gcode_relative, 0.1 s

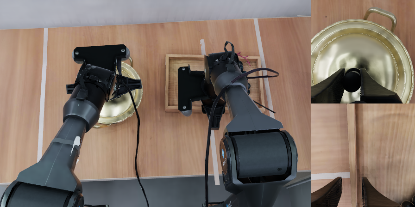R 274 -144 36, -4 -4 -100, 100 -5 -3, 29. L 308 111 98, 34 3 -94, 6 -100 -1, 22. Camera -30 2 904, 34 -1 -94, -2 -100 0

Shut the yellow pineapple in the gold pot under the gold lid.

T1 G91 G1 X0.0 Y0.0 Z0.0 A0.0 B0.0 C0.0 S0.0
T2 G91 G1 X-0.1 Y0.2 Z0.9 A0.1 B-0.1 C0.0 S15.2
